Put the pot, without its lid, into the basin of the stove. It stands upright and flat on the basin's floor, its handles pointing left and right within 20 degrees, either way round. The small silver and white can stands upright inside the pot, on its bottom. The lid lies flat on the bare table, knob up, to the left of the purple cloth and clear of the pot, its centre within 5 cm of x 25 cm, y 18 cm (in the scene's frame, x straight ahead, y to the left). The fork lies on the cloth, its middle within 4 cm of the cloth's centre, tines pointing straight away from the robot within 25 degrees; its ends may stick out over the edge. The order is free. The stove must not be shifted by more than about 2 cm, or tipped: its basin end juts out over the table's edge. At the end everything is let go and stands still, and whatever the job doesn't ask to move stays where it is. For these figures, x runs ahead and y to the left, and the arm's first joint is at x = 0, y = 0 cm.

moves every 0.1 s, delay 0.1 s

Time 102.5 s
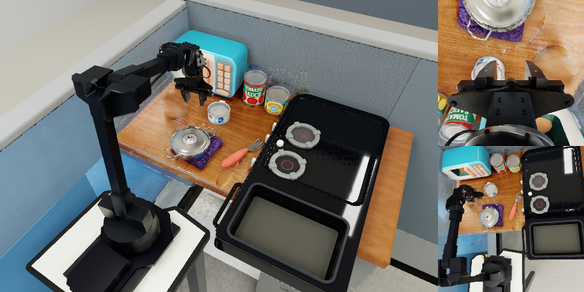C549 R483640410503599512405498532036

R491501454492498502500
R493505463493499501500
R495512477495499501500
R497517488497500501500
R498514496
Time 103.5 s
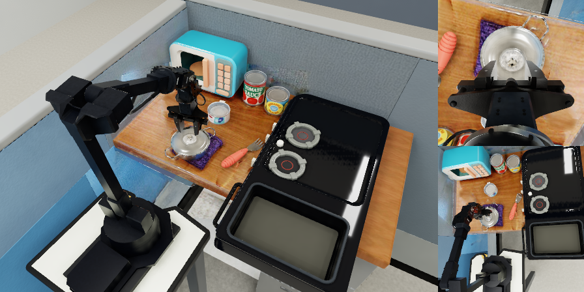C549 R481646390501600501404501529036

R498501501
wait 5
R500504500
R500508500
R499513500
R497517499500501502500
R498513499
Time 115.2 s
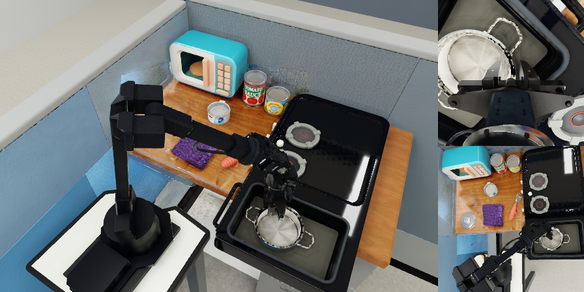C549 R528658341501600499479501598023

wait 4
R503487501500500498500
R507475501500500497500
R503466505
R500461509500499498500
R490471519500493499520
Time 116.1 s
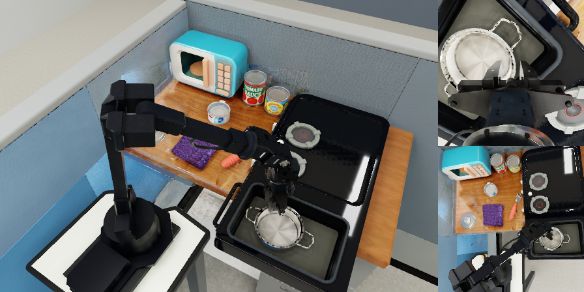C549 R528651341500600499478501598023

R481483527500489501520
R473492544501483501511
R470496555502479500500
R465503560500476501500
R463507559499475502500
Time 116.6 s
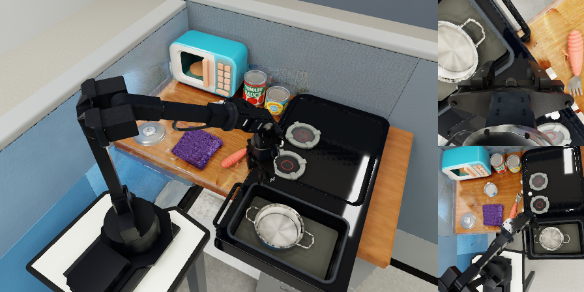C549 R519644358502600499454502589043

R468513551500479502500
R474518543500483501500
R482522527499489501500
R487522517499494501500
R492516508
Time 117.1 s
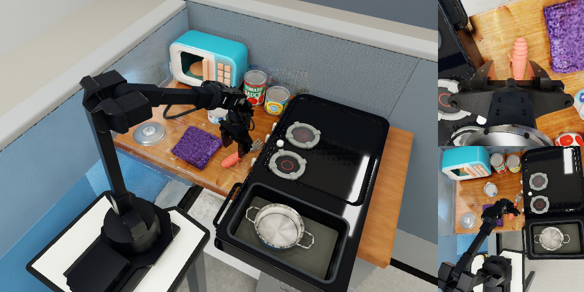C549 R509650378503600500430502572043

R494511504
R496505502
R497502502
R497502502
R497502502
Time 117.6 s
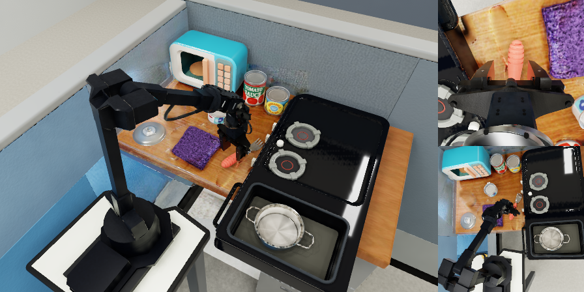C549 R508653379503600500429502571043

R497501502
R498500502
R498501501
hold
hold
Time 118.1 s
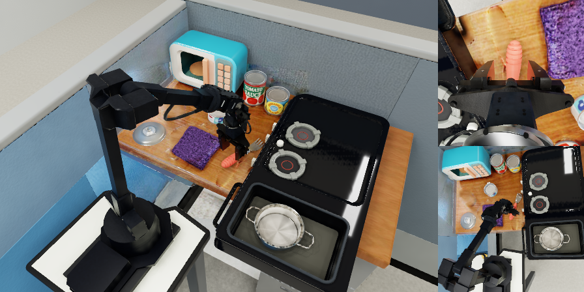C549 R507654379502600500430502571043

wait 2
R500505501
R500510501
R499516500500499501500
R499520500501498501500
R499516500
R499510500
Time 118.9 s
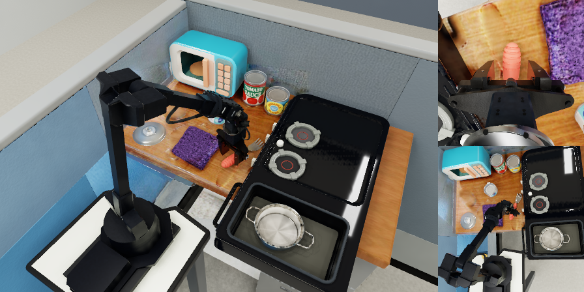C549 R507660380502600501431500572043

R500504500500499500460
R500501500500498500460
R500500500500498500471
R500500499500499500477
R500500500500499500477
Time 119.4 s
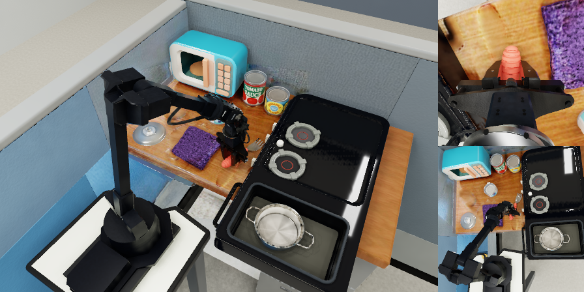C549 R507662380501600501430500572024

R500500500500499500477
hold
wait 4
R501487503501499499490
R502476506502499497490
R487475503501496499490
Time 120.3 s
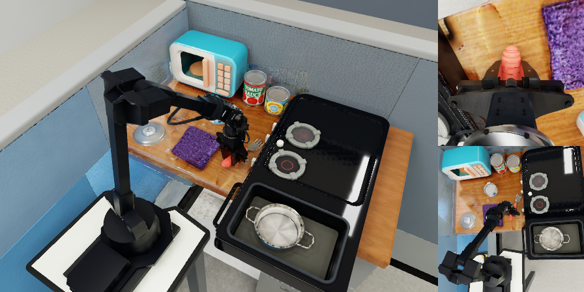C549 R506661380500600500430500571024

R473478501500494500490
R459486504500489499490
R450493507500484499490
R452498508501484499490
R458501508501487499490
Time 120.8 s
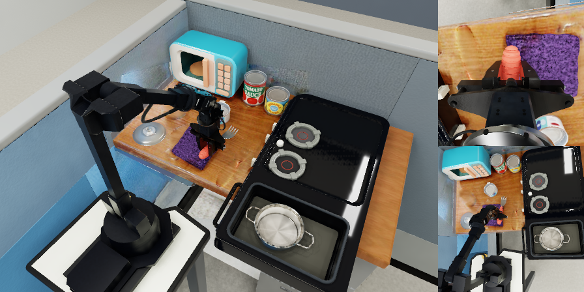C549 R490655382501600500417500556024

R472510505500492499490
R482518502499495500490
R492515500
R497509500
R500503501500501500514
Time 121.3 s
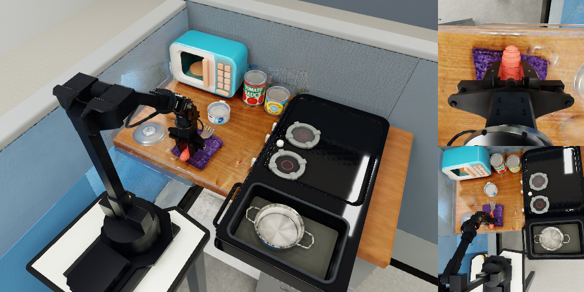C549 R479659384502600501411501545024

R500501500500501500514
R500500500500501500511
hold
hold
hold
hold
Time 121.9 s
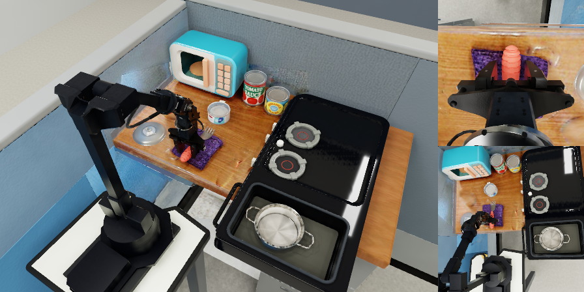C549 R479660384501600501411501546036

hold
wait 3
R501488504502500500500
R502475508503500499500
R506463514
R510454522502499497500
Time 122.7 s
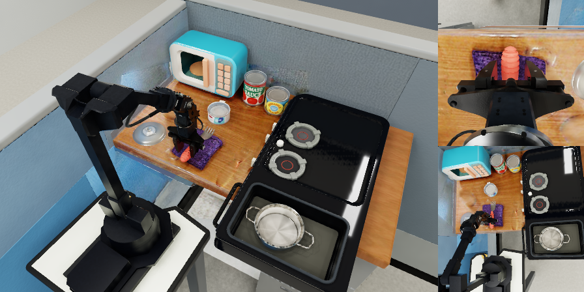C549 R479656385500600500412500547036

R514467537501499498492
R516481549500499499492
R519494560498499499495
R519501564
R517504558
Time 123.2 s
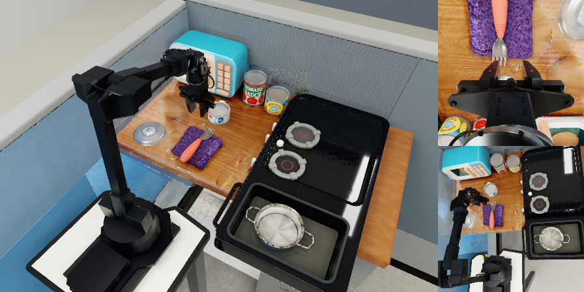C549 R487643408501600503412499548028

R516505548
R512512533
R509517521501500499500
R503518506499500500500
R500514499498500500500
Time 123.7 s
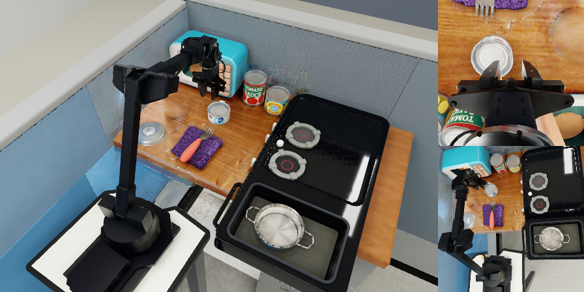C549 R492648426500600502412499547028

R501507498
R501502499
hold
hold
hold
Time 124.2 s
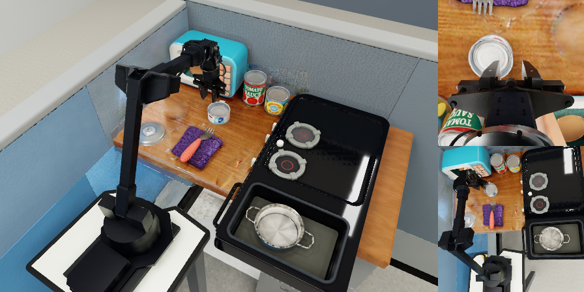C549 R493650426500600502412499547028

hold
R501504499
R501508500
R500513500
R500516499
R500513499
R500508500
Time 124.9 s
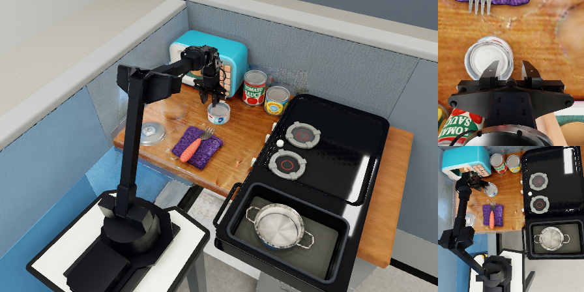C549 R493655426501600502412500547028

R500503500499499500472
R500501500499500500472
R500501499499500499486
R500499500500499499494
R500499500500500500494
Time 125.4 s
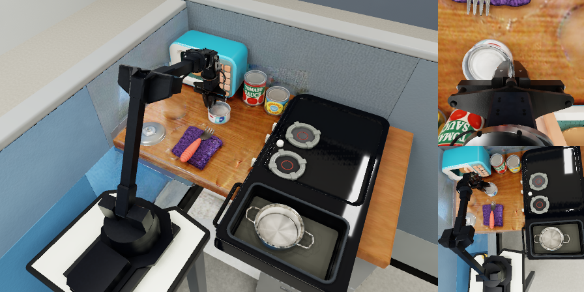C549 R493657426501600501412500547006

R501500500500500500494
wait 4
R500486502502500499495
R501472504504500499495
R509463487501504500495
R517457471500509500495
R522459458501513499495
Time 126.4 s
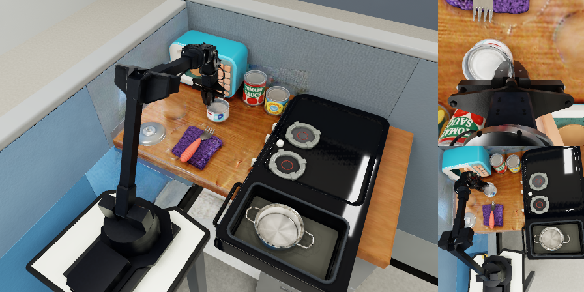C549 R492650424500600500412500548006

R528467447501517499495
R532480440501520499495
R531488439502520499495
R532493436502519499495
R532495436502518499495
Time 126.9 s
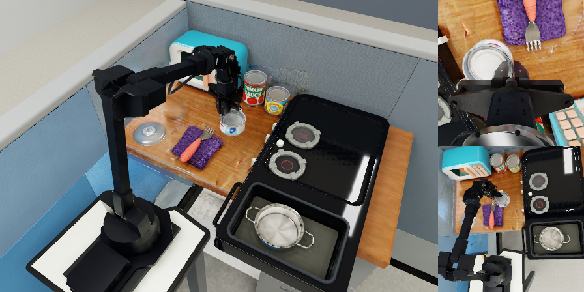C549 R504640397500600500429500570006

R531496435501519499495
R530496435501520499495
R530497435501520498495
R530497434501520498495
R531497435501519499495
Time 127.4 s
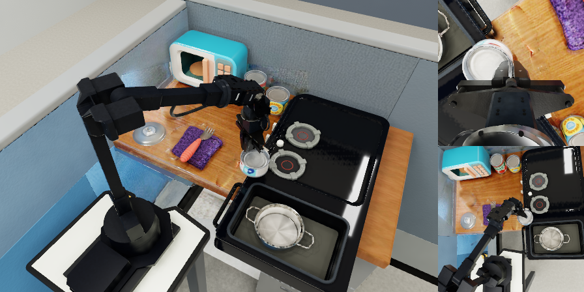C549 R517639367500600500455500589006

R533498435500520500495
R528505445500517499495
R525510453500514497495
R513523468500510500495
R503532479500506502495
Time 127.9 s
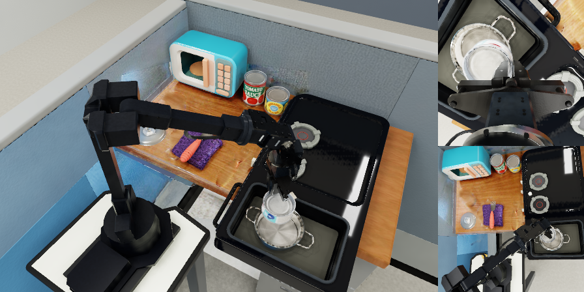C549 R529642341502600500479500598006

R499529489
R497524495
R499515497
R501509497
R501504497500500500514
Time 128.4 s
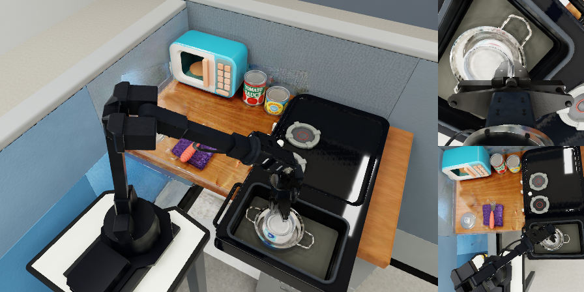C549 R530653338501600500482500598006

R500502497500500500514
R500500497500501500510
R501500497
R500500497
R500500497
R501500498
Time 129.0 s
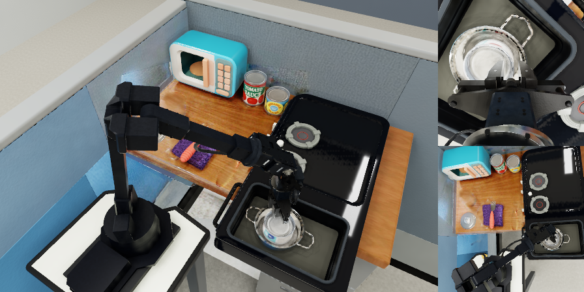C549 R530654338501600500482500598018

hold
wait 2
R503486500500500498500
R506471500500500496500
R503460507500500497500
R501452513501500497500
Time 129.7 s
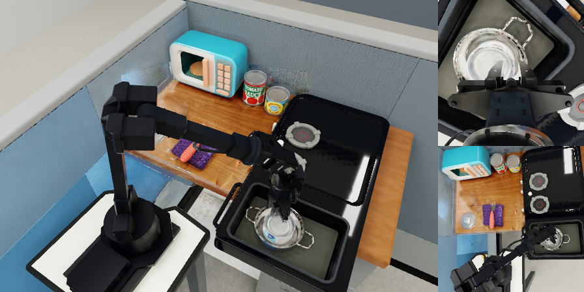C549 R529650337500600500482500598018

R499463514501499497500
R499475513
R498487510
R500492506
R500495504
